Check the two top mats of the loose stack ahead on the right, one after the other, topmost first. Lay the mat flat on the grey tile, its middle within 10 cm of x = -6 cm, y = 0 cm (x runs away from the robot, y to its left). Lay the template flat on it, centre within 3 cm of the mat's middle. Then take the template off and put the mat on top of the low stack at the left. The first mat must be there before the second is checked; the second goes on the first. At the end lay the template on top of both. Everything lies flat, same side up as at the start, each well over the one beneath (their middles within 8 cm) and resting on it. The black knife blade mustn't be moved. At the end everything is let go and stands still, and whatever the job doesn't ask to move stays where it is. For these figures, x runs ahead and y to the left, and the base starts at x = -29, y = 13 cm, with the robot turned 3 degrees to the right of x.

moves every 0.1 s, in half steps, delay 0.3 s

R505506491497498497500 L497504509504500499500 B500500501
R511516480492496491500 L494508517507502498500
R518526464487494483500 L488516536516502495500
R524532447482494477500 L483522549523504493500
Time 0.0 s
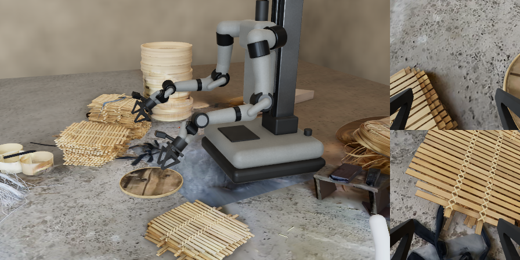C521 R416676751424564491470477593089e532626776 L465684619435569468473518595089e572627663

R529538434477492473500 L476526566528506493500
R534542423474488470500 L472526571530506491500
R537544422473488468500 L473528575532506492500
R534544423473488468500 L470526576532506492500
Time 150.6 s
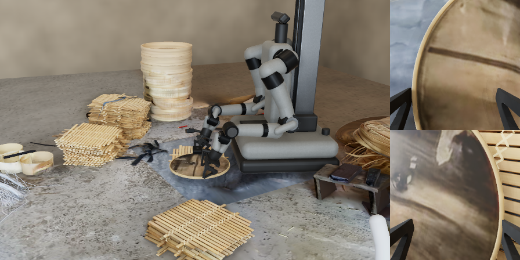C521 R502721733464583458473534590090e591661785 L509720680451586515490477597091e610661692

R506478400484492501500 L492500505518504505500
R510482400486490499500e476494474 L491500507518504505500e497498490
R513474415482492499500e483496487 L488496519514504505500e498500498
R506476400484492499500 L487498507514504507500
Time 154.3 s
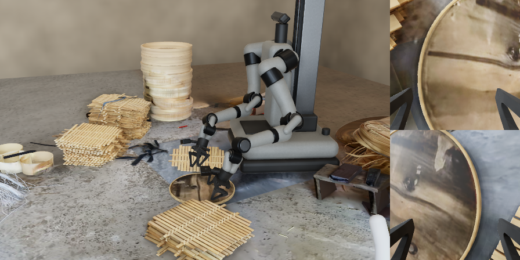C521 R500721697471580447462541583090e577655769 L517722636448583519484469594090e609652671

R517516640508516501500 L558514529485514483500
R527520637508514497500e573524544 L560516533483514481500
R519512634506516498500e570518534 L560516531483514481500
R512502625504516502500 L556512528483516483500
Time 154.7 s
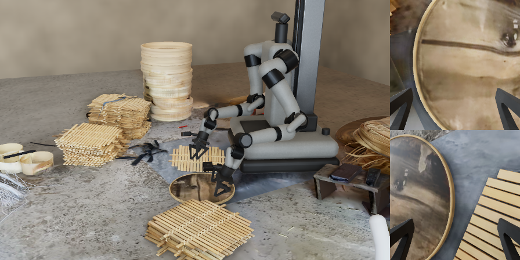C521 R499718713465580451467539586090e583659777 L523720640453587518489475596090e614652671

R516504626504514500500 L558512527483516483500
R518506628504514498500 L556512528483514483500
R516504626504514500500 L558512529483514483500
R514502624502514502500 L556510528483514483500
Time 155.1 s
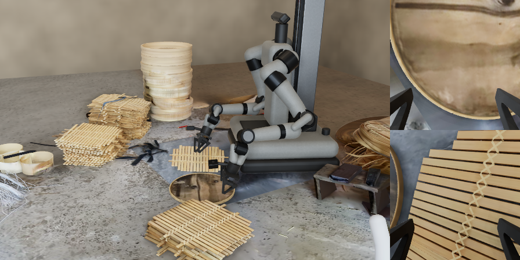C521 R501720741460582459477535591090e595662786 L533722647465592514497484599090e622650670

R516504622502514500500 L554510526483514483500
R515504620504514500500e530498526 L552508526483514485500
R509518583502510500500 L539524517487512489500
R508534555502506500500 L527542510491508491500
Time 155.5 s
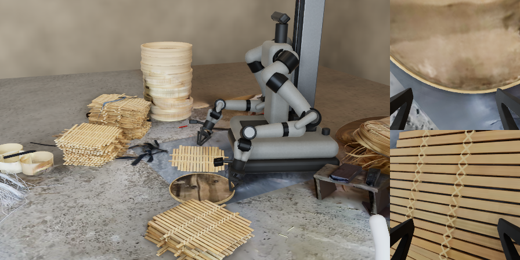C521 R504720768455583466488532594090e603662794 L543724654476597509506492600090e628648670

R504538520 L512546499492504495500
R503534508 L499540492494500498500
R498516500 L483522491494500502500
R496504500 L478512494
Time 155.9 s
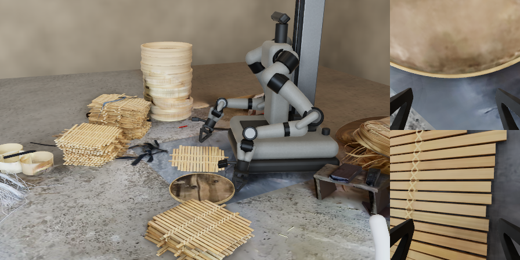C521 R505724784453583470494531595090e606661798 L550729659484599506513497599090e630648669

R496500500 L476506496
R496500498 L476504494
R496498498 L472498496
L468498497
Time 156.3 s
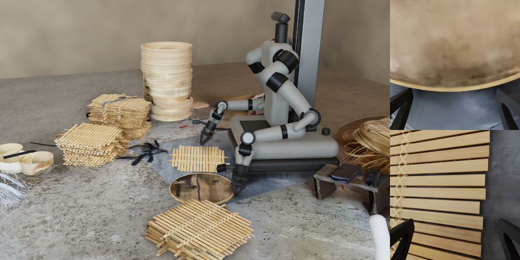C521 R506727785453584471495530595090e607661798 L548734659485599505514498599090e626649669

L466498499
L466498497
L464498495
L462500495
